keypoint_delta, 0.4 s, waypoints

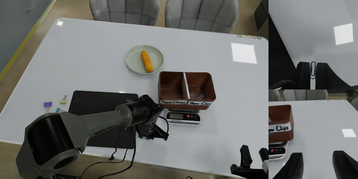R 352 556 128, 16 32 93, 99 -3 -16, 36. L 41 682 220, 3 100 -1, 90 -3 -44, 5. Camera 733, 0 85 53, 100 0 0

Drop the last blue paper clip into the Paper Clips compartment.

R500500500504500499495500501 L560395505551486555564487558
